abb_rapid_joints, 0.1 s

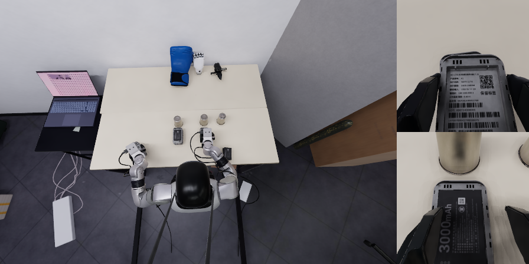R joints -30 -16 26 -9 54 45 -54, 354 -88 31, 80 -3 -60, -3 -100 2, 62. L joints 3 41 27 -25 -75 54 47, 265 351 81, 69 43 -58, 51 -86 -2, 63. Camera 0 -15 1006, 35 -2 -94, -6 -100 0
T_ROB_R: MoveAbsJ [-30.2,-16.4,25.9,-8.8,54.3,44.9,-54.0], vmax, fine, tool0;
T_ROB_R: g_MoveTo 61.5;
T_ROB_L: MoveAbsJ [2.7,41.2,27.2,-24.9,-74.6,54.2,47.0], vmax, fine, tool0;
T_ROB_L: g_MoveTo 63.0;

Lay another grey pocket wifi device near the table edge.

T_ROB_R: MoveAbsJ [-17.3,-26.9,18.6,-29.6,62.5,49.9,-56.3], vmax, fine, tool0;
T_ROB_R: g_MoveTo 59.5;
T_ROB_L: MoveAbsJ [7.7,34.9,20.4,-41.2,-74.7,55.1,51.1], vmax, fine, tool0;
T_ROB_L: g_MoveTo 51.8;
